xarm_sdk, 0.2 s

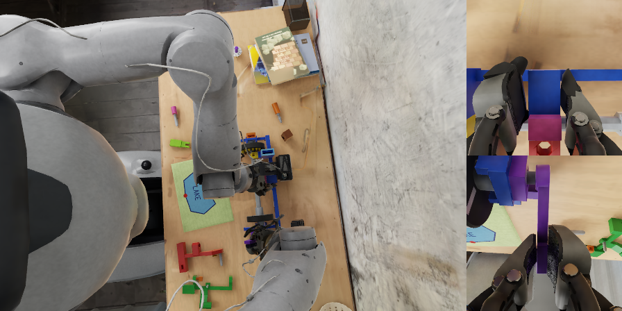R 360 -123 86, -33 3 -94, 4 -100 -5, 9. L 438 51 82, 65 0 -76, 0 -100 0, 26. Camera 310 -26 949, 2 19 -98, 99 -10 0
right.set_servo_cartesian([359.8, -123.2, 86.1, -177.0, 19.3, 3.1])
right.set_gripper_position(65)
left.set_servo_cartesian([437.8, 51.2, 81.8, 179.9, -40.3, 0.0])
left.set_gripper_position(185)

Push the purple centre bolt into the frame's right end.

right.set_servo_cartesian([356.8, -111.3, 86.3, -175.9, 17.3, 3.9])
right.set_gripper_position(0)
left.set_servo_cartesian([438.0, 51.2, 81.9, 179.9, -40.4, 0.0])
left.set_gripper_position(0)
